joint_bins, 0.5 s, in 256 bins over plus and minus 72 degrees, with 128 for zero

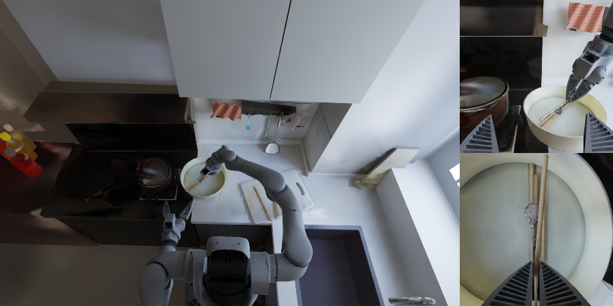R joints 32 -4 -103 -60 3 -8 54, 614 128 93, 23 25 -94, 64 69 34, 6. L joints 127 -4 -7 -164 -6 16 -6, 348 255 236, 94 -1 -33, 1 -100 3, 119. Camera -139 9 1412, 57 -1 -82, 2 -100 2

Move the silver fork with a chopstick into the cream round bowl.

123 131 126 135 126 131 124 4 128 128 128 128 128 128 128 253
